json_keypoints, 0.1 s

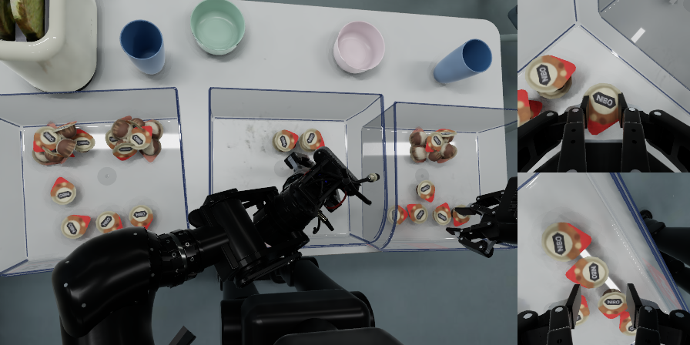R 231 -345 73, -2 15 -99, -81 58 11, 49. L 347 -47 48, 29 -50 -82, -77 -63 11, 33. Camera 302 195 709, 7 -16 -98, -3 -99 16
{"right": {"points": [234.2, -362.9, 191.7, 259.1, -365.4, 69.4, 203.6, -325.3, 76.6]}, "left": {"points": [312.0, 12.7, 146.4, 326.5, -63.8, 51.3, 367.6, -30.4, 45.6]}}

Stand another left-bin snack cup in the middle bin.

{"right": {"points": [230.6, -371.1, 185.1, 255.8, -374.3, 62.8, 199.6, -333.7, 70.0]}, "left": {"points": [311.5, 3.1, 137.0, 329.9, -70.0, 41.2, 362.7, -43.4, 36.6]}}
